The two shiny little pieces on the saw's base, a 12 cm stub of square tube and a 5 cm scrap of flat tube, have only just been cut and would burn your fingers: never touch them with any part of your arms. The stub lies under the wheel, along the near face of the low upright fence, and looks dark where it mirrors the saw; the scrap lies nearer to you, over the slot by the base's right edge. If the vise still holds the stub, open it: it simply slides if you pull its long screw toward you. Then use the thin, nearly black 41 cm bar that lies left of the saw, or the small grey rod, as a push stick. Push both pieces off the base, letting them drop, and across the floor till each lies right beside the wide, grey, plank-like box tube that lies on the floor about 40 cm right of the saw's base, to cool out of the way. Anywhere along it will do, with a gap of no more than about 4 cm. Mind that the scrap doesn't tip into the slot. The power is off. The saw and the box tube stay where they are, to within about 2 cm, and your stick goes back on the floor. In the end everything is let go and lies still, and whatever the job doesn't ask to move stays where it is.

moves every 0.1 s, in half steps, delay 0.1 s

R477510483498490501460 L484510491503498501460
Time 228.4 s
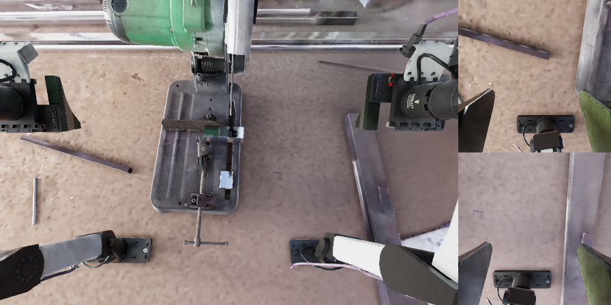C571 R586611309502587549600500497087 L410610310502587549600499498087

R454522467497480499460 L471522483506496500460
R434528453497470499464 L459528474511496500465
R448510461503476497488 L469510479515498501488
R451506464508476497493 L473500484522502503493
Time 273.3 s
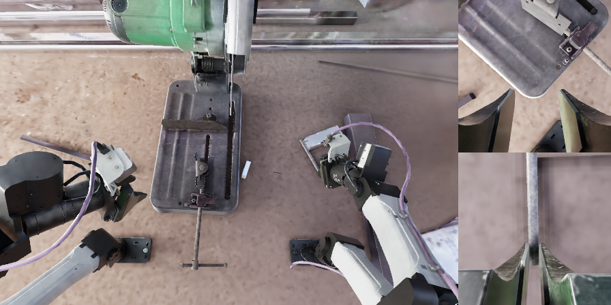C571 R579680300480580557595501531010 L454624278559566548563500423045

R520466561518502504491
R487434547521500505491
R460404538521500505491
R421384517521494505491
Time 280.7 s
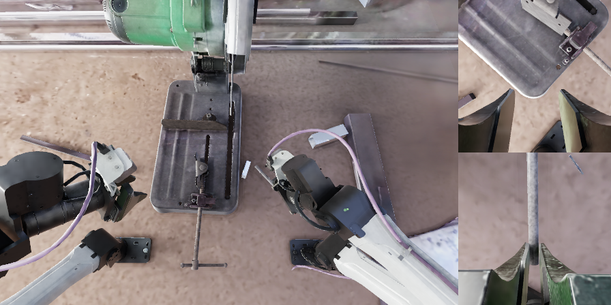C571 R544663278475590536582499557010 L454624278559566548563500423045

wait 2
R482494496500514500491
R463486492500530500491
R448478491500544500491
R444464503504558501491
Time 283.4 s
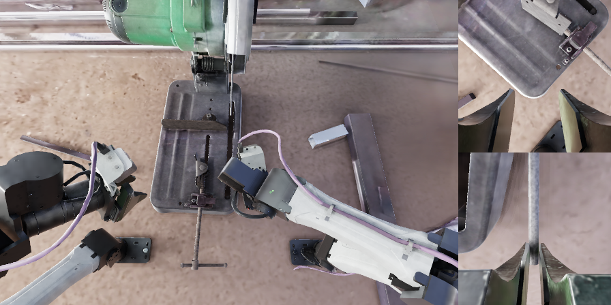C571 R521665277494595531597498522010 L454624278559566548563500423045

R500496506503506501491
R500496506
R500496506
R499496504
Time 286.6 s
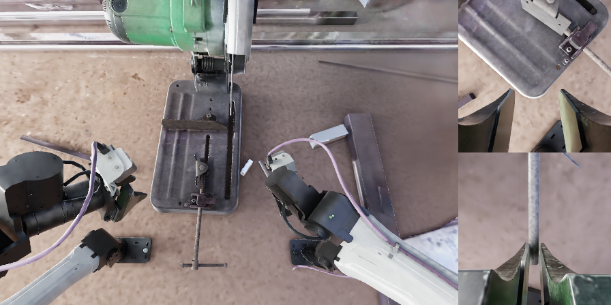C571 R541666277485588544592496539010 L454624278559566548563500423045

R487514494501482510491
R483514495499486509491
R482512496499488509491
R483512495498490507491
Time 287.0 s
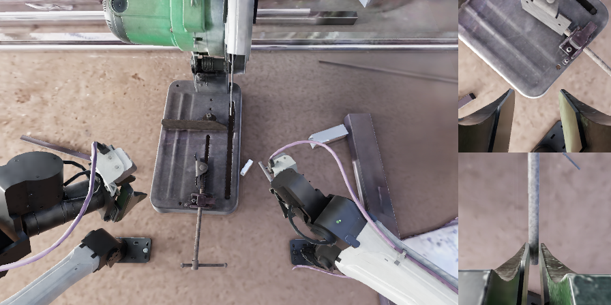C571 R542666277482587545590496544010 L454624278559566548563500423045

R483512495498492507491
R486510497498494507491
R489506498500496506491
R491502499
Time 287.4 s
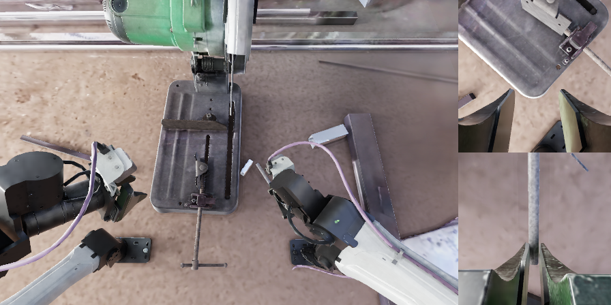C571 R541668276479587544589498546010 L454624278559566548563500423045

R496498499
hold
hold
hold
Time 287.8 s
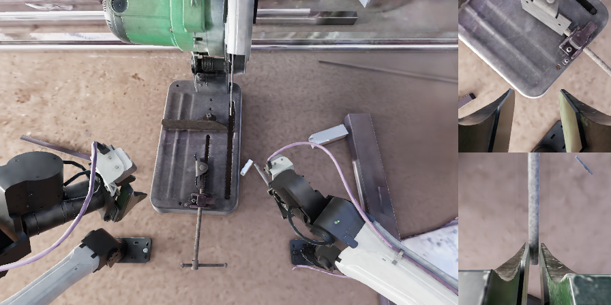C571 R540668276477587544588500547010 L454624278559566548563500423045

hold
R511498494499486498491
R517494490500470500491
R522492486499458498491
R525496480497452497491
R518508474494446494491
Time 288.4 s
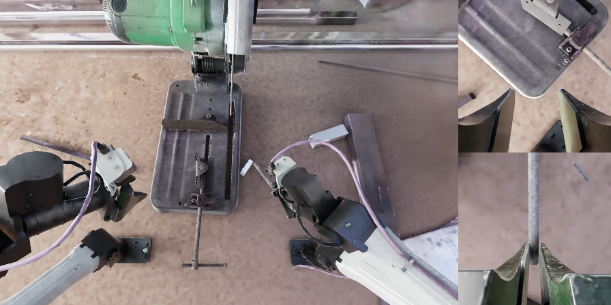C571 R542666277470585544583500556010 L454624278559566548563500423045

R511514473493442492491
R501524474493444492491
R493530479494448494491
R491538486492464494491
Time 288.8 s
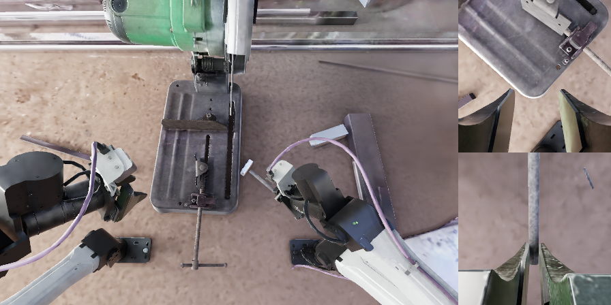C571 R543666276462585536567498574010 L454624278559566548563500423045

R488538496492478496491
R488530502495488498491
R486520507497494499491
R482514509
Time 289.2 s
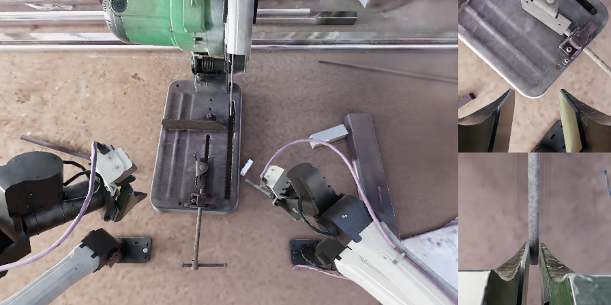C571 R543672275462588529559499581010 L454624278559566548563500423045

R483514510
R486514507
R487514507495500498491
R486512507495500498491
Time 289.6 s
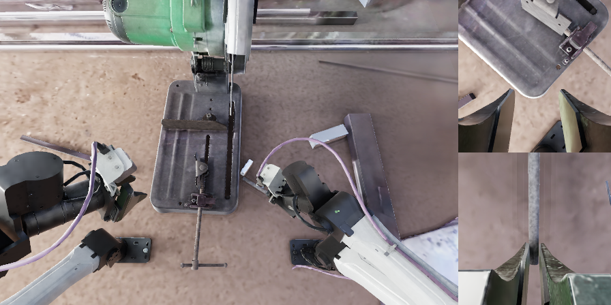C571 R541674276462588528558499582010 L454624278559566548563500423045

R486510507495500498491
R488504508
R490496508
R492494507
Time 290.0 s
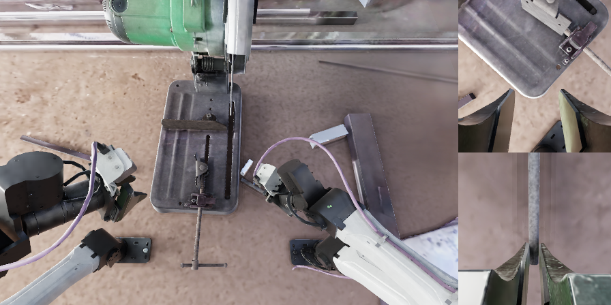C571 R540676277463589526557500582010 L454624278559566548563500423045

R493496505
R495496504
R495496504
R495496504
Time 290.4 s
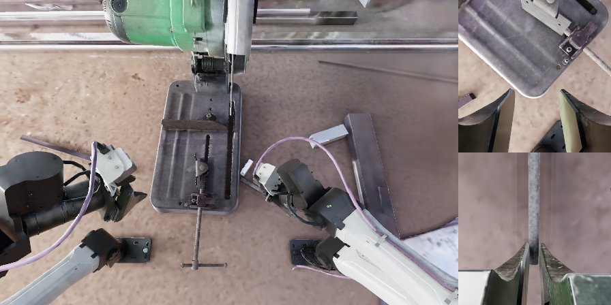C571 R540676277463589526557500582010 L454624278559566548563500423045

R495494504
R495492504
R496492506
R497494503
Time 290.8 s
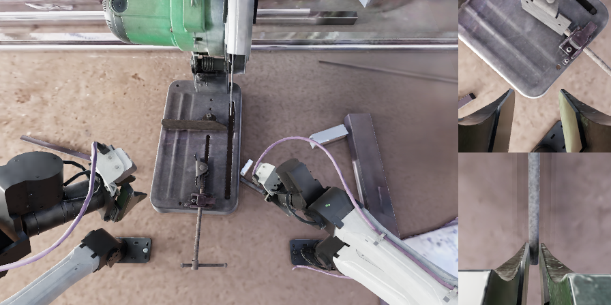C571 R539676277463589526557500582010 L454624278559566548563500423045

hold
hold
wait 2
R502500512
R501500525
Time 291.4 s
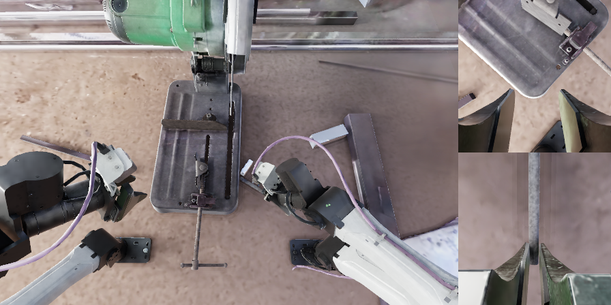C571 R539675277462589526558501582010 L454624278559566548563500423045

R513500536
R522500545502500499491
R529498545
R528498543501496504491
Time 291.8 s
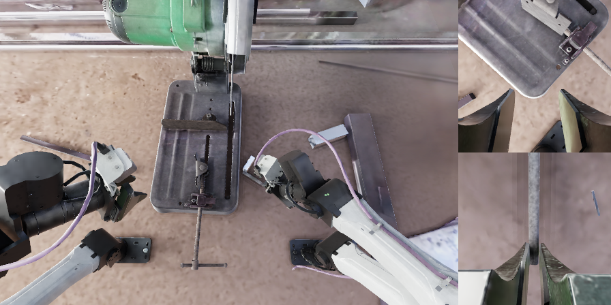C571 R541675282465590527561500579010 L454624278559566548563500423045

R527498541501494504491
R527498539501494504491
R499498520501498504491
R472500499501504504491
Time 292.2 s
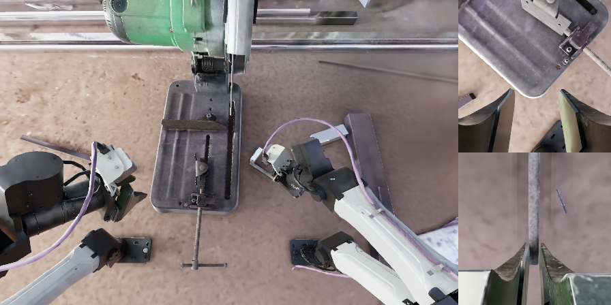C571 R547675289466590528563500577010 L454624278559566548563500423045

R456500484502518506491
R456502478501534504491
R467504480501548502491
R475506483500556500491
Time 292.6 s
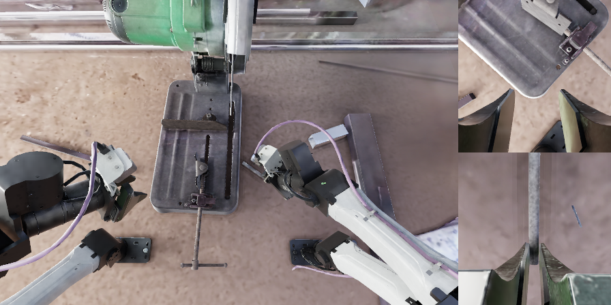C571 R539674287465589530566501575010 L454624278559566548563500423045

R480512486500560500491
R481514490502562499491
R482514496501562497491
R482516502501562497491
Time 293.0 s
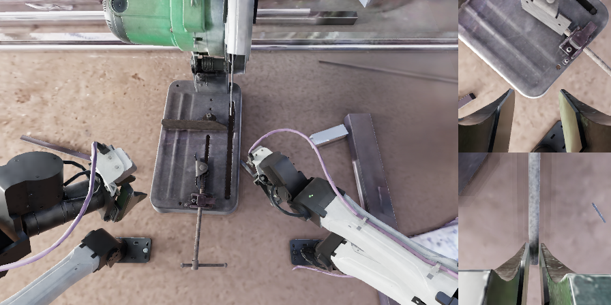C571 R532674284472589537581501558010 L454624278559566548563500423045

R481510511504562499491
R476502517508560499491
R479502524511554500491
R485506524510548499491
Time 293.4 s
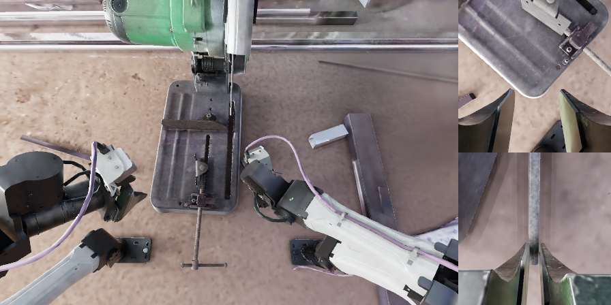C571 R527676283483589542593501537010 L454624278559566548563500423045

R496508525508540497491
R501508525508532497491
R504508524509524497491
R506510523509518497491
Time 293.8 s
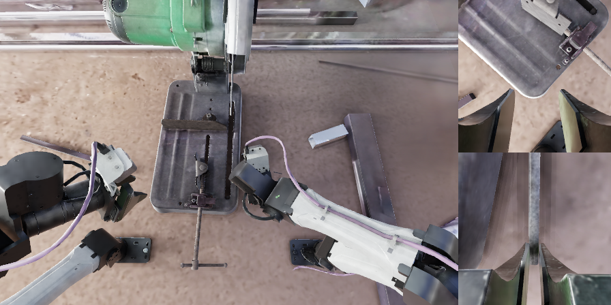C571 R523677285490589545598501520010 L454624278559566548563500423045

R506510521509516495491
R506510521509512495491
R506506517507510495491
R509502514507508495491
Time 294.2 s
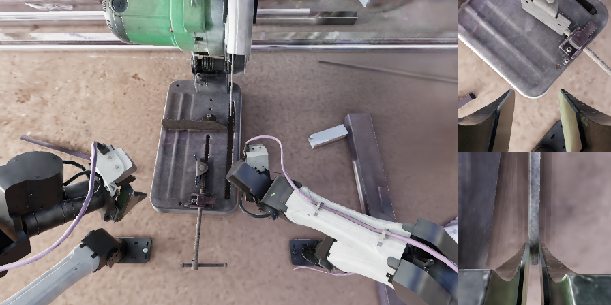C571 R523679287492588547599501514010 L454624278559566548563500423045

R512502510504506494491
R512502509504504494491
R513502508504504494491
R513504508504504492491
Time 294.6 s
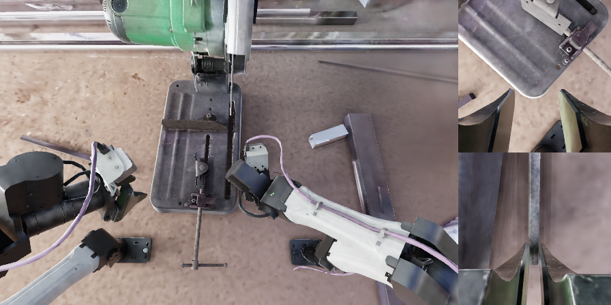C571 R522679288492587548599502513010 L454624278559566548563500423045

R513504506504504494491
R510504505502502495491
R508502504
R504502501
